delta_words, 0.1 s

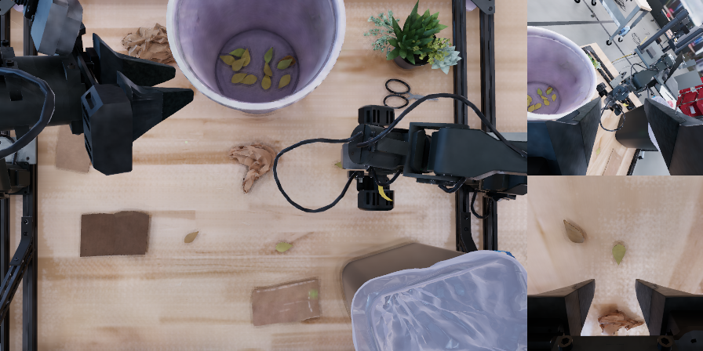R 177 789 42, -34 94 0, -1 0 -100, 43. L -84 400 93, 86 48 18, 48 -64 -60, 43. Camera 856, 1 100 2, 100 -1 0

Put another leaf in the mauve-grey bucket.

R right 0 tipaway 0 open 1 L right 0 tipaway 0 open 1
